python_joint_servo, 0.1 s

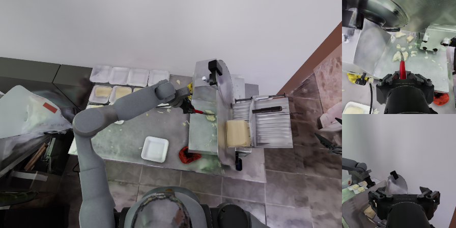R joints -154 29 152 82 64 -34 -81, 293 -577 597, 84 48 -26, 50 -87 3, 102. L joints -36 -76 82 -74 -79 36 36, 528 -169 241, 4 -56 -83, -100 -7 0, 18. Camera 69 -23 1247, 41 -1 -91, -3 -100 0
right.servo_j([-2.691, 0.504, 2.650, 1.429, 1.122, -0.597, -1.422])
right.gripper.move(0.102)
left.servo_j([-0.631, -1.325, 1.438, -1.289, -1.383, 0.628, 0.623])
left.gripper.move(0.018)

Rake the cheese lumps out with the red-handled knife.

left.servo_j([-0.691, -1.275, 1.512, -1.321, -1.368, 0.616, 0.676])
left.gripper.move(0.000)
